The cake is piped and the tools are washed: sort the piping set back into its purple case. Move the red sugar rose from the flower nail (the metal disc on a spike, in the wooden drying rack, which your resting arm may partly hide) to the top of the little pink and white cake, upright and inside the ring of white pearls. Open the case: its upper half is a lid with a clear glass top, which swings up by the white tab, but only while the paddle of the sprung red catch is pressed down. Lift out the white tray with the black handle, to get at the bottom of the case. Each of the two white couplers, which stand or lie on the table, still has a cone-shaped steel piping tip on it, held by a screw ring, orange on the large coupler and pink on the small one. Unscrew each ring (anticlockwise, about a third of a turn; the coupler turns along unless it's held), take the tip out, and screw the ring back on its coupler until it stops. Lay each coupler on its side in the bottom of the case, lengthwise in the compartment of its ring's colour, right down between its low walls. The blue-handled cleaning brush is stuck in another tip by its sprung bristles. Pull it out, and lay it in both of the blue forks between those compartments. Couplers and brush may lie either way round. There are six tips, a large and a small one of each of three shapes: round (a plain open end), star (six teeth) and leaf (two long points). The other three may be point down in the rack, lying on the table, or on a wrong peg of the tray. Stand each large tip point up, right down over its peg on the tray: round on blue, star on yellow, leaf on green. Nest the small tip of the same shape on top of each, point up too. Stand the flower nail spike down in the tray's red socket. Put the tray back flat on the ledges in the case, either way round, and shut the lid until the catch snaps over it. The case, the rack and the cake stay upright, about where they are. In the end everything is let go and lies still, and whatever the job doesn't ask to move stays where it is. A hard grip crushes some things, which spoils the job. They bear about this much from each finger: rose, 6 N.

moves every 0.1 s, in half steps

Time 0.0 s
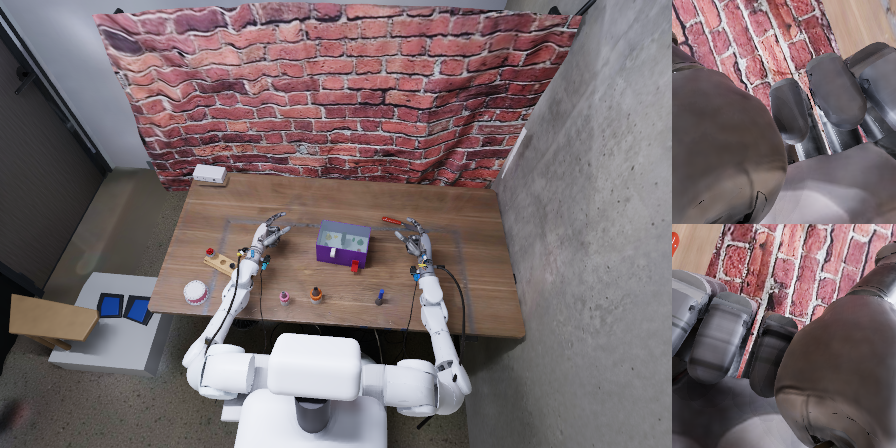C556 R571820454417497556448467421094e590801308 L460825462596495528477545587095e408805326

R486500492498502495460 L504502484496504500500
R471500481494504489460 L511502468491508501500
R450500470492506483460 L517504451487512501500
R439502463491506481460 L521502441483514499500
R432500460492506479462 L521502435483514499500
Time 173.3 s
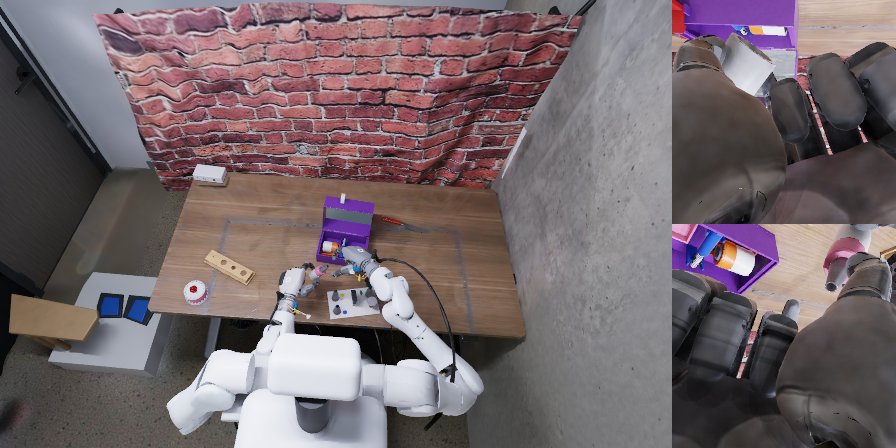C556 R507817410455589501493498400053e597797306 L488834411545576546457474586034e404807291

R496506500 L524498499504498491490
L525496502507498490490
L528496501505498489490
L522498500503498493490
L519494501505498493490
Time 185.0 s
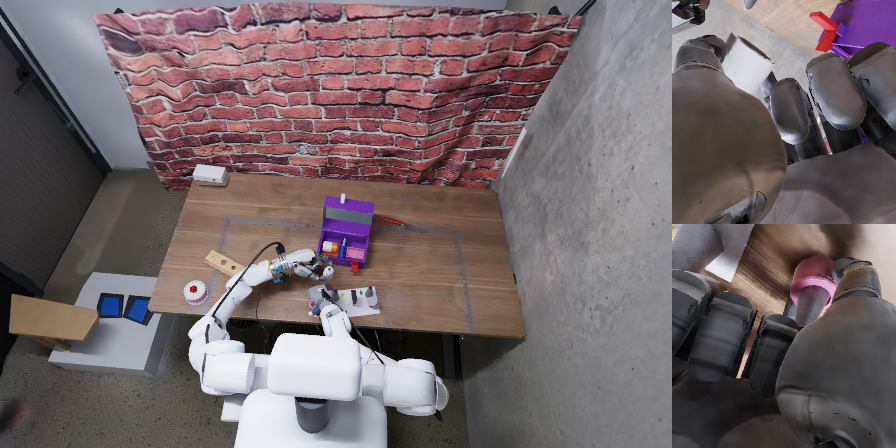C556 R487863392499600500496500400034e573810306 L500834413576550459550494586034e411799342

R495502496
R497500497
hold
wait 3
R500500500500500500522
R500500500500500500522
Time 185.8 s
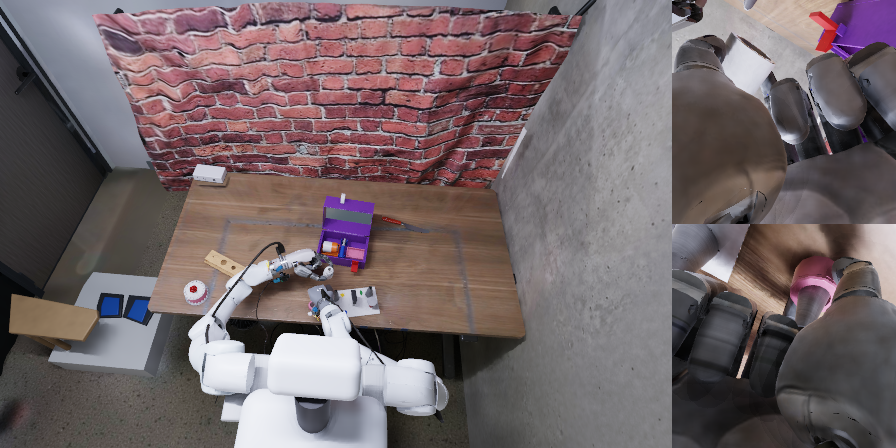C556 R487863391499600500496500400034e572810306 L500834413576550459550494586034e411799342

R500500500500500500519
hold
hold
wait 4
R500470500
R501440498
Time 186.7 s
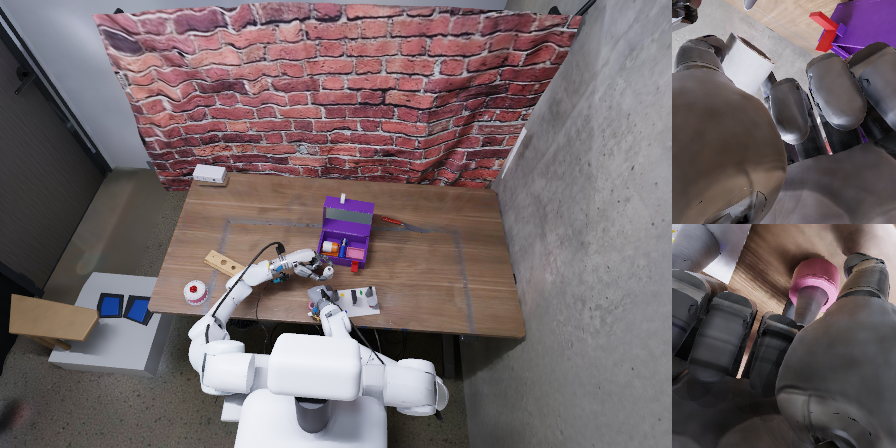C556 R487861390500600499496499400049e574810306 L500834413576550459550494586034e411799342

R504424491504490502500
R509428478506482502500
R515432469506478502500
R511432468507476503500
R520418483510470502500
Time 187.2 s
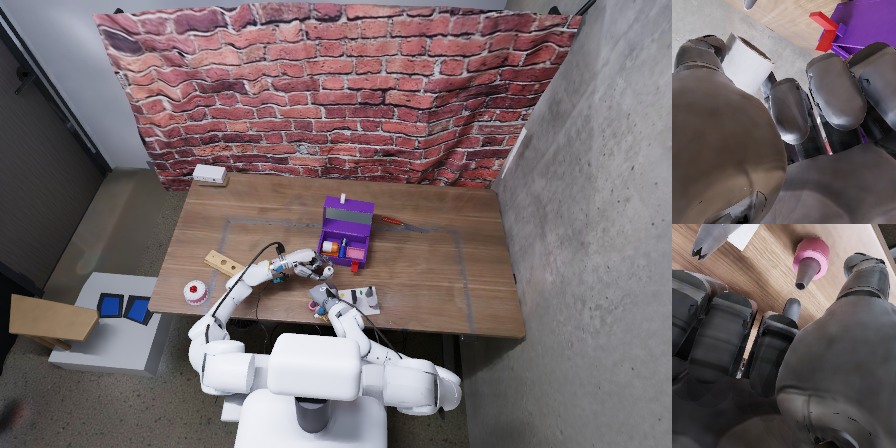C556 R490845383499600502514502401049e586804307 L500834413576550459550494586034e411799342

R526400494510464502500
R530394521512468503500
R527402538514472504500
R525420548513476501500
R526430552513478501500
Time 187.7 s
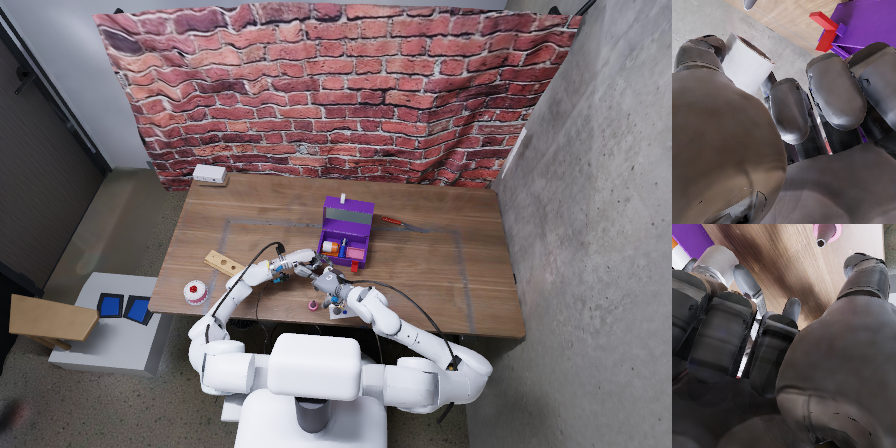C556 R496825386495600507541508409049e603788314 L500834413576550459550494586034e411799342

R524434560511476500500
R529436569512474498500
R532430589513470499500
R535428602513466501500
R528458582511480500500
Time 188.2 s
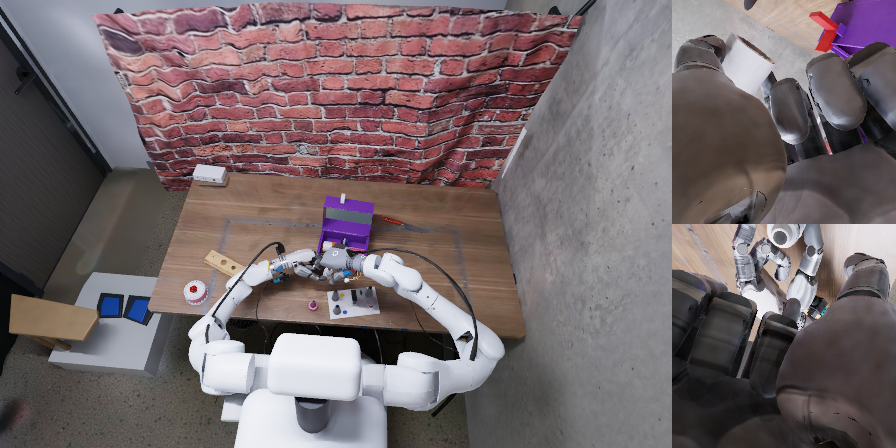C556 R501810403491599512563515424049e608776325 L500834413576550459550494586034e411799342

R516492548506494500500
R501514513
R500514511500498500500
R502510512501496498500
R502510512
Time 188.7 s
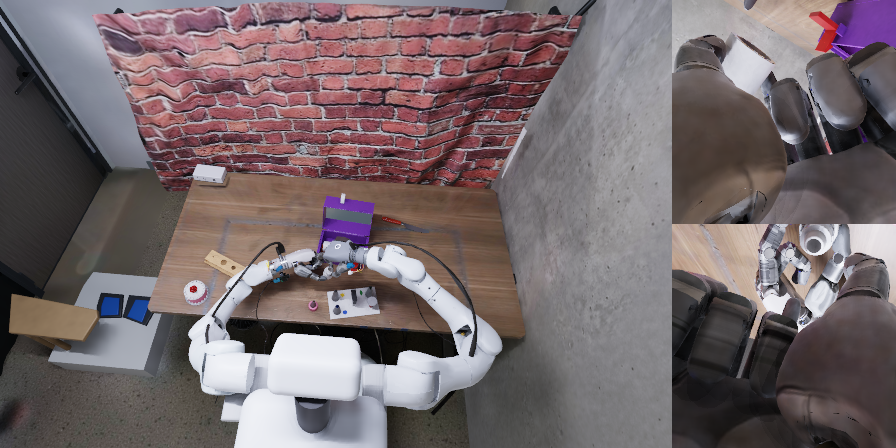C556 R503812408491599514566516426049e607776328 L500834413576550459550494586034e411799342

R500510511500498500500
R500506506
hold
hold
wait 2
R495508485500506500505
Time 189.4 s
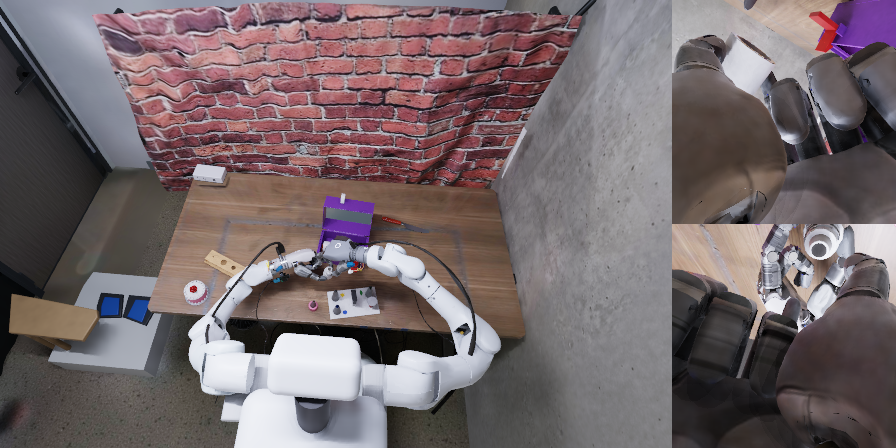C556 R503813409491599514565517426050e606776328 L500834413576550459550494586034e411799342

R493516471498512499505
R484524450494518500500
R483526443494522500500
R482530436494522500500
R482532436493522501500
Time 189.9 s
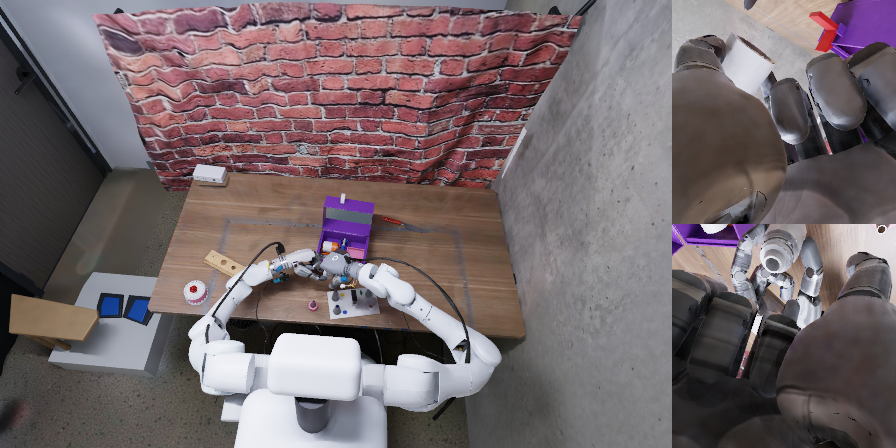C556 R500819399494599513551514415053e606782320 L500834413576550459550494586034e411799342

R477536436491524501500
R475538437491524501500
R472542438490522502500
R472550443490522502500
R470556453488524502500
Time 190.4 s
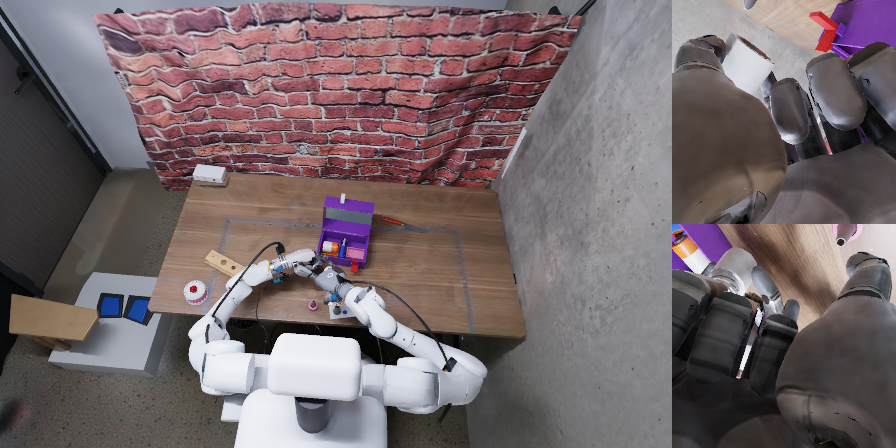C556 R496828388497600509530510405053e598794312 L500834413576550459550494586034e411799342

R469560456488524502500
R469568476489528500500
R468578489487530499500
R472574505487528499500
R482562516489522500500
